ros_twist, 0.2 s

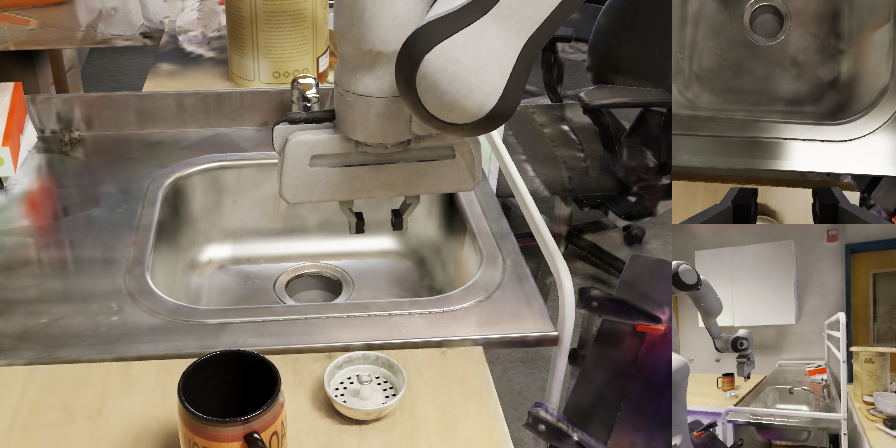R 401 100 286, -1 0 -100, -81 -59 1, 30. Camera 95 757 751, 40 -74 -54, -88 -48 0

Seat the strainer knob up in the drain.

twist: {linear: {x: -0.092, y: 0.244, z: -0.101}, angular: {x: 0.00, y: -0.02, z: -0.61}}
gripper: {position: 0.029}
